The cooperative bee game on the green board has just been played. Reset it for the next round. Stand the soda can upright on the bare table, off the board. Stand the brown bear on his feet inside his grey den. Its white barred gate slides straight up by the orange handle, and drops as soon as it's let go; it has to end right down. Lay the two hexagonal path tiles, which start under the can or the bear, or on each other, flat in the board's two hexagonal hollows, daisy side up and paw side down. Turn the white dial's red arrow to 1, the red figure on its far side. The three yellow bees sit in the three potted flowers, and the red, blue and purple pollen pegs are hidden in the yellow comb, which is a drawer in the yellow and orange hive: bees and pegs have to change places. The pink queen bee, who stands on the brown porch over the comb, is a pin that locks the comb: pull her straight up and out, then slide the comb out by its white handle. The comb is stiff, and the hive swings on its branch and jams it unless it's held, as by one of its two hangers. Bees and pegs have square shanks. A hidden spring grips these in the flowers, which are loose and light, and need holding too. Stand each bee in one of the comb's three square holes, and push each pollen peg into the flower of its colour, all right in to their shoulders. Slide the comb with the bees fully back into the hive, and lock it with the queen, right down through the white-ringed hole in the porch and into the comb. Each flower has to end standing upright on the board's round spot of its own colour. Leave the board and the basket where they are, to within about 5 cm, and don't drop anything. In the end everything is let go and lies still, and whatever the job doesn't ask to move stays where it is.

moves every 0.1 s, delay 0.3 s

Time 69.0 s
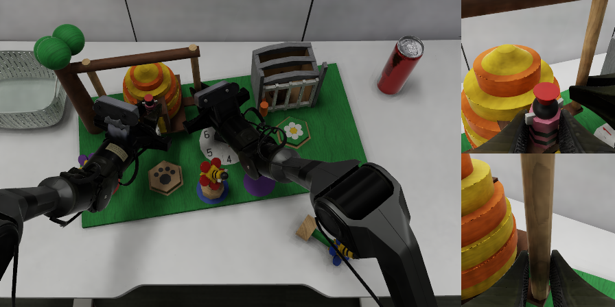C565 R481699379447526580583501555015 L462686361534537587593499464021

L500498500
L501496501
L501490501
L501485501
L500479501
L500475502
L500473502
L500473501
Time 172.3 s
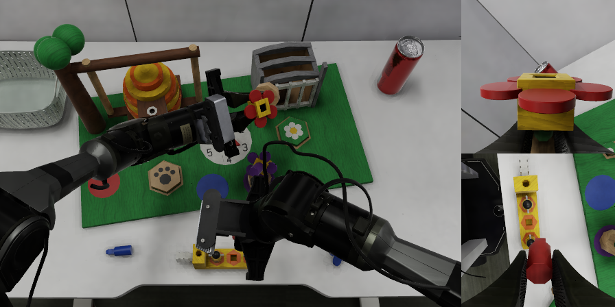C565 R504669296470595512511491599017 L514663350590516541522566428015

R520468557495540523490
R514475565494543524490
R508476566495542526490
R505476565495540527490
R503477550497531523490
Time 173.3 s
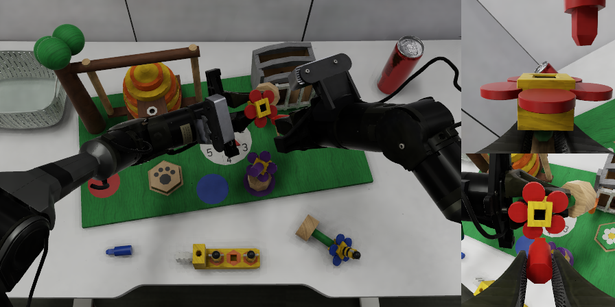C565 R519648333450574546583525550017 L514663350590516541522566428015

R498491503502500502490
R498491503502500502490
R498493503
R499496502
R500498501
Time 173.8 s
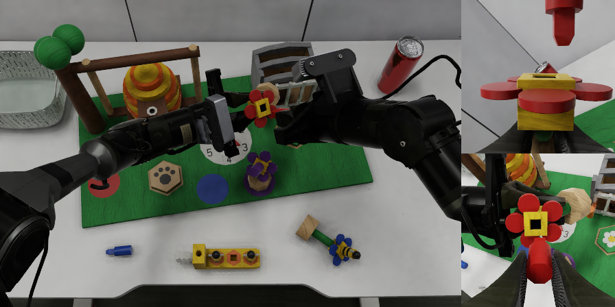C565 R519647334449572547583526549017 L514663350590516541522566428015

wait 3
R498501501
R497502501
R495504503
R494505504
R494505504
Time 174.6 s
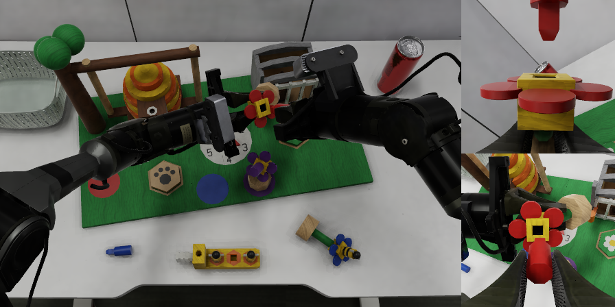C565 R518646335449571548583527549017 L514663350590516541522566428015

R494504502
R496502501
R497501500
R498500499
R498500498
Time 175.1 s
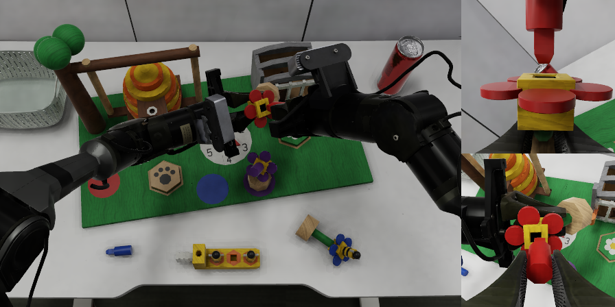C565 R517648337449571548583527548017 L514663350590516541522566428015

R498500498
R498500498
hold
hold
hold
hold
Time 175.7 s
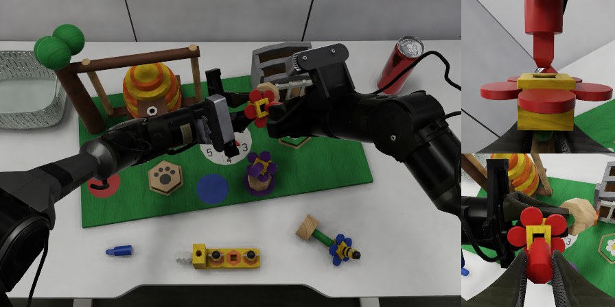C565 R516648337449571548583527549017 L514663350590516541522566428015

hold
R501501501
R500501501
R498503502
R497505503
R496507504
R496509505
R496509504
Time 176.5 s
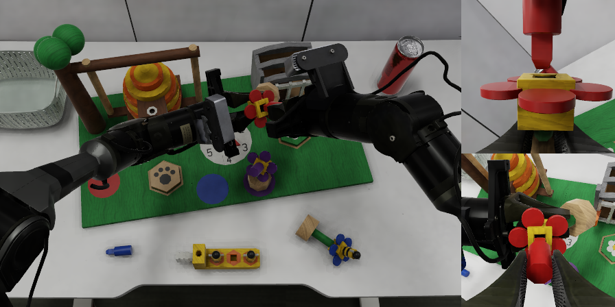C565 R516648337449571548583527549017 L514663350590516541522566428015

R496509504
R496509504
R496509504
R496509504
R496509505 L502500498
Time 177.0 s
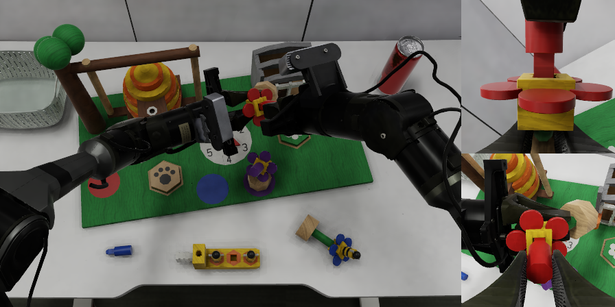C565 R514650339449571548583527549017 L513663350589516542522565428015

R495510505 L502500498
R495511506 L503499497
R494511506 L503498497
R496510505 L503498497
R496509505 L503498497
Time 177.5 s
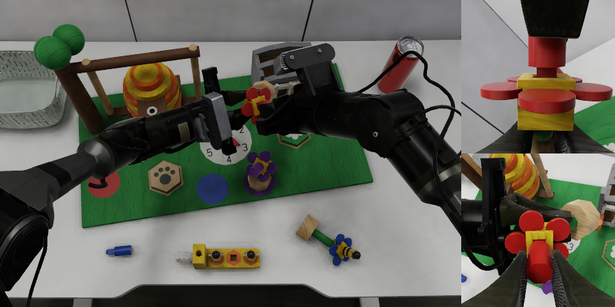C565 R513652340449571548583527549017 L513664351589517543522565428015

R496509505 L503498497
R496509504 L504497497
R497508504 L504497496
R497508504 L504496496
R497508503 L504496496
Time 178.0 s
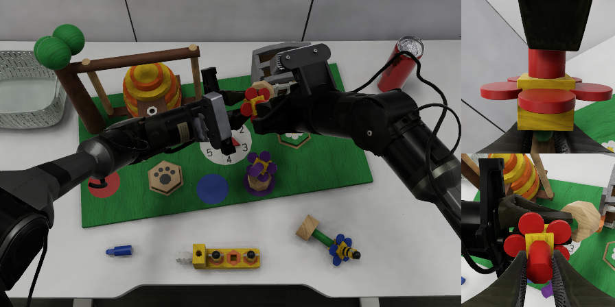C565 R512653341449571548583527549017 L512665351588518543523565427015

R497508503 L504497496
R497507503 L504497496
R497508503 L504496496
R497508503 L504496496
R498507502 L504497497
R499505502 L503497497
R501503500 L503497497
R503500498 L503497497
R503500497 L503497497
R504499497 L503497497
R503500499500500500518 L501498499
R502501500500501500518 L500499500
R501501500500501500513
R501502500 L491502510500496501490
R501503499 L489503513500495501490
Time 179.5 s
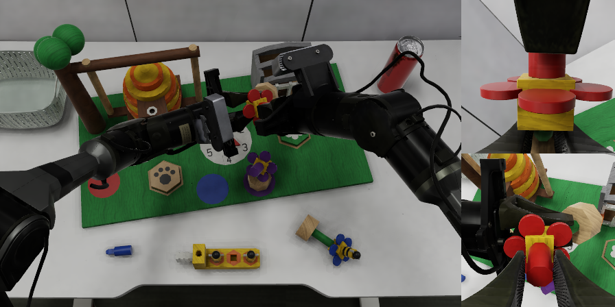C565 R513652340449571548583526549033 L516663348591515539520565427015

R501502498 L490503512499496501490
R503500497 L492503509499496501490
R504497495 L496502506499497500490
R509491492 L498502503
R513487488
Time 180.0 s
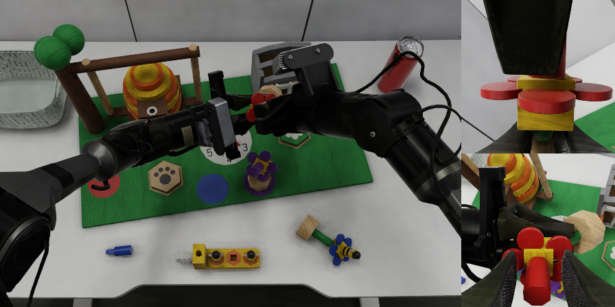C565 R513652340449571549583527548034 L514663349590515540521566428015

R515485485
R517484485 L500502499
R515486488 L501502499
R512489490
R507493494 L492505498497496499490
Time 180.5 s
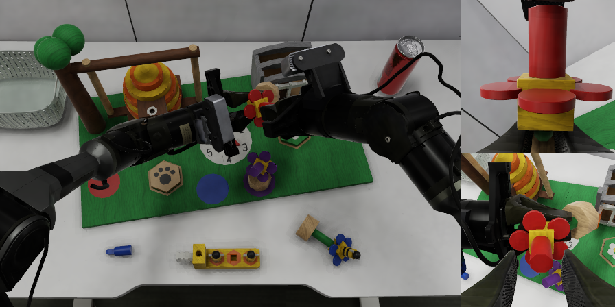C565 R516647336449571549583527549034 L514663350590515542522566428015

R504496496 L484508497495492497490
R503497498 L465517494489482493490
R503497498 L450522492486474490490
R503497498 L437528491483467489490
R503497499 L432530490481463488490
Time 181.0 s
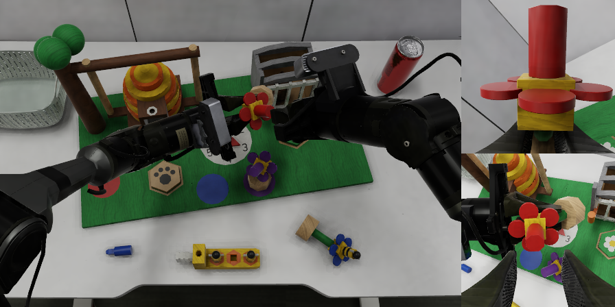C565 R519644334449571548583527549034 L509667349586516549530561426015

R502498499 L430530488481462488490
L429530488481462488490
L428530488482462488490
L427531488482462488490
L427531487482462488490
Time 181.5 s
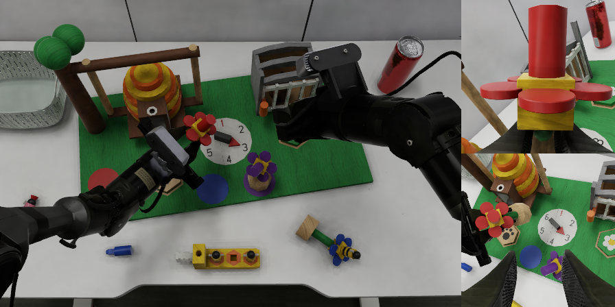C565 R519644334449571548583527549034 L480681344553527580573533440015

L427531487482461487490
L430533485482462488490
L431536484481464488490
L445534485484471490490
L457530486487477492490
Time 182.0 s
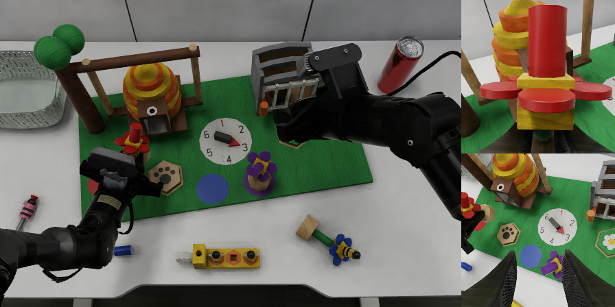C565 R519644334449571548583527549034 L450694340509545589598509485015

L477525491492487495490
L489525494495494498490
L496522496497499499490
L499518497
L501513499
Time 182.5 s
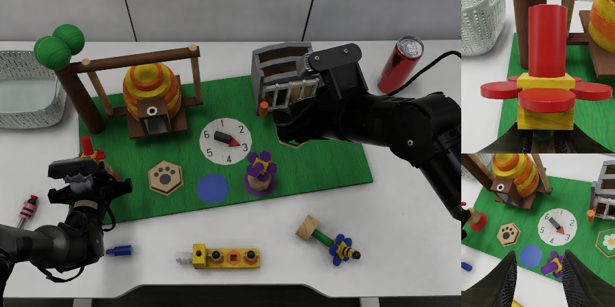C565 R519644334449571548583527549034 L433705336487559580599499516015

L501510499
L501506499
L501504499
L501503499
L501503498
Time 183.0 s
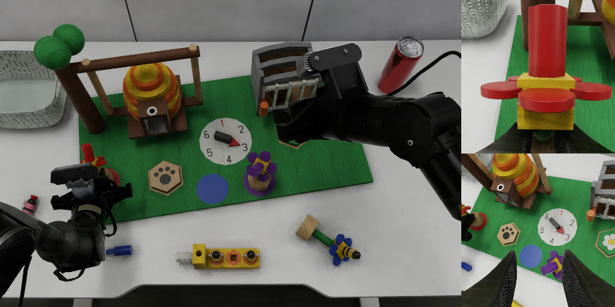C565 R519644334449571548583527549034 L433710336487560579599498517015

L501503498
L501503498
L501503499
L501502499
L500502499
L500502499
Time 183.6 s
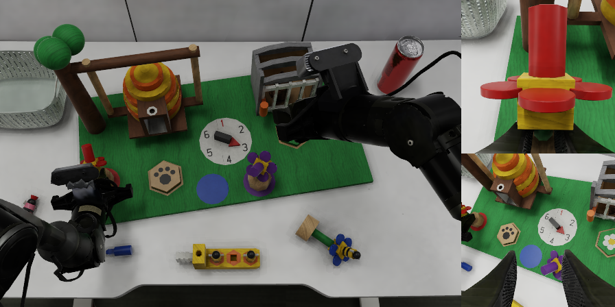C565 R519644334449571548583527549034 L433710336488559580599499516015

L500502499
L500502499
L500502499
L500502499
hold
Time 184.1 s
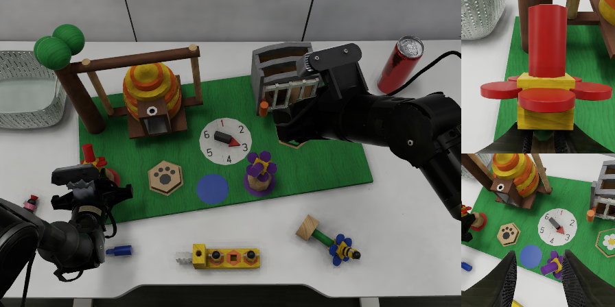C565 R519644334449571548583527549034 L433710336488559580599499515015

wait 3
L500501499499500500517
L500501499499500500517
L500501499499500500513
hold
L500498501
L500498501
L501495498
L501492495
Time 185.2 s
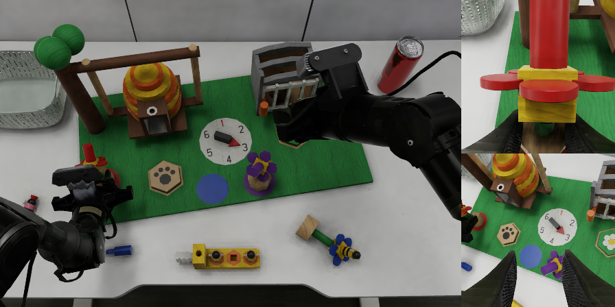C565 R519644334449571548583527549034 L433711335488560579599499515031

L502485487
L504479480
L513479474498505500500
L520481471494510498500
L539483467490522497500
L554485464488533496500
L563485460489542498500
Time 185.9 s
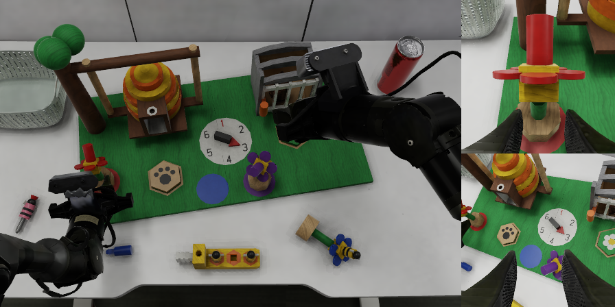C565 R519644334449571548583527549034 L437703328493561579599498511031

L565484456491547500500
L562482454496550504500
L558479453499551505500
L550479455503551508540
L543480455505550510540
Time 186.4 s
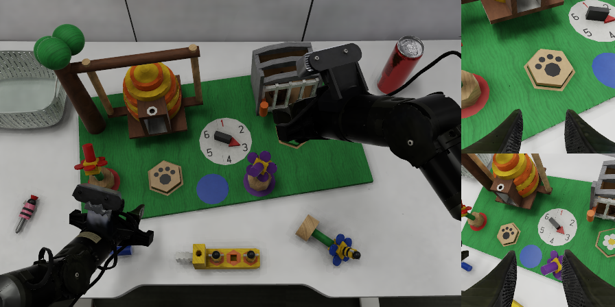C565 R519644334449571548583527549034 L459697311533572561591493458031

L533484458508550513535
L526487460510549514516
L518491466512547517505
L512494471513546519500
L505499482514543522500
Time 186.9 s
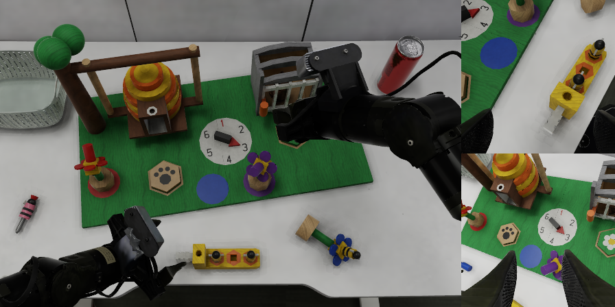C565 R519644334449571548583527549034 L474692293555577531542507409081

L501503490515542524500
L497508501517540527500
L494510510518538528500
L492511524520536530500
L492512534521534531500
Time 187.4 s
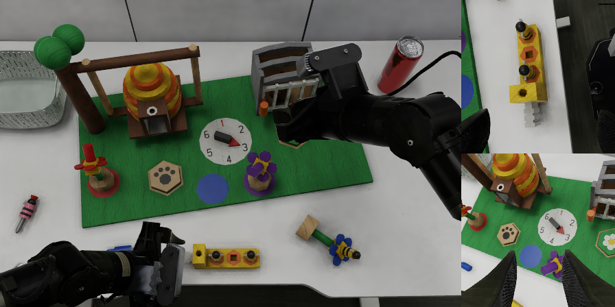C565 R519644334449571548583527549034 L476692285543589516477528407081

L493512546522533532500
L494513554523531532500
L493514564524530532500
L492515570524529532500
L487516571521526529500
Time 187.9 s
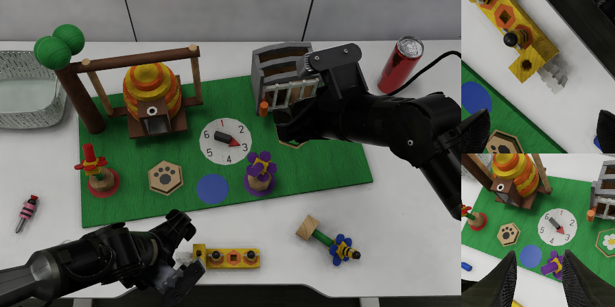C565 R519644334449571548583527549034 L473699300512595530425528440081

L484517570518523526500
L486514554513517518500
L490511539509512512500
L497504522505507506500
L501500512503503502500
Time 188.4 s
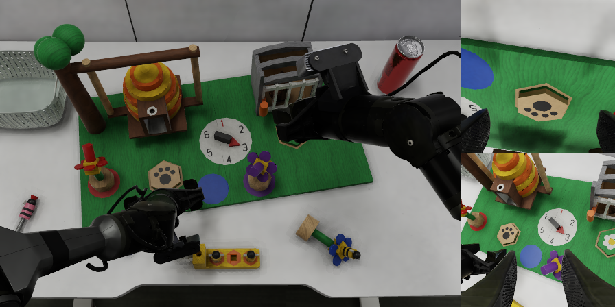C565 R519644334449571548583527549034 L467707326491584554403504477081

L503498506
L503498504
L504498503
L504498503
L503499502
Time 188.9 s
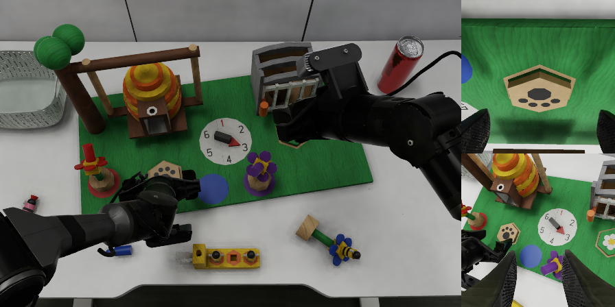C565 R519644334449571548583527549034 L465709331490581558401500483081

hold
hold
hold
R492503499495498505500 L500502502
R483506498491497510500 L499505504
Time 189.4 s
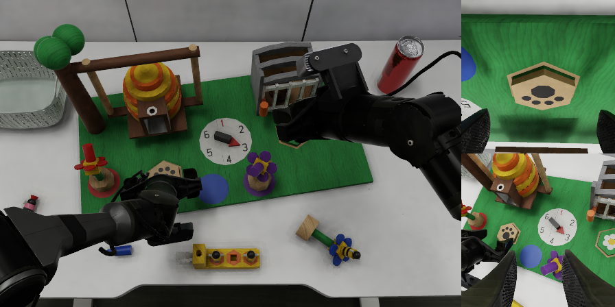C565 R519644334449571548583527549034 L466709332490581558401500483081

R464511496480495521540 L499510508
R447516495471492529540 L498515511
R438516494466491535532 L497518513
R436513494465490538513 L497518514
R450507496472493531500 L498514511
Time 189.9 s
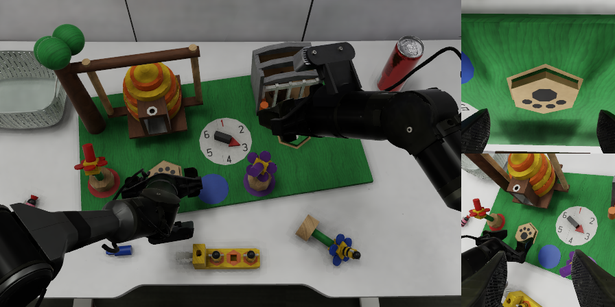C565 R511646334435567535575550544069 L466712334490581558401500484081

R463503498479495524500 L499510509
R480501498488497514500 L500505505
R490500497495497507500 L500502502
R495500497498498503500
R497501497499498502500
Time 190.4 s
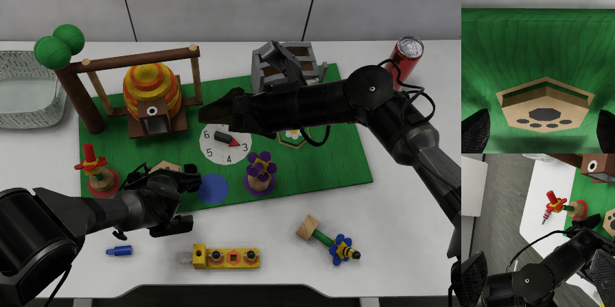C565 R492650334410543510544586523081 L465717338491581558401500484081

R497502497499498502500
R497502497
R498503497
R499503498
R500503498 L499500500501500501460
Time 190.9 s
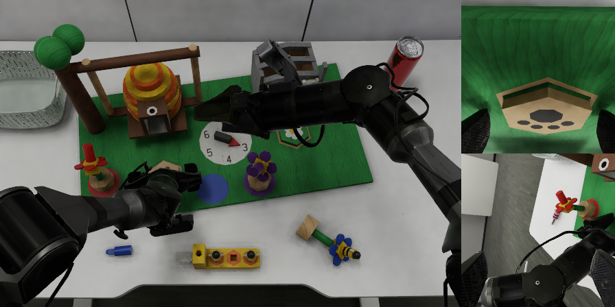C565 R491650334409541509542588524081 L466718338491581558401501484081

R500502499 L499500500501500501460
L499500500500500501460
L500500500500500500460
L500500500500501501460
L500500500500500500460
